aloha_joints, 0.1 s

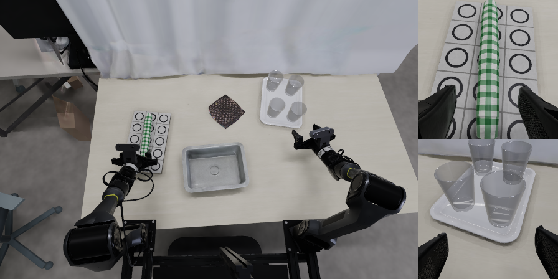R joints -45 104 -34 -53 -46 21, 396 -352 101, 86 22 -47, 26 -96 2, 85. L joints 6 82 -19 35 -14 -29, 303 318 90, 71 -1 -71, -2 -100 0, 66. Camera 11 59 981, 36 -2 -93, 0 -100 2
[0.110, 1.427, -0.330, 0.606, -0.237, -0.509, 0.66, -0.786, 1.822, -0.590, -0.918, -0.799, 0.360, 0.85]

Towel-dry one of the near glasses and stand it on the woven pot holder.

[0.111, 1.435, -0.337, 0.613, -0.246, -0.522, 0.65, -0.814, 1.918, -0.683, -0.982, -0.857, 0.379, 0.84]
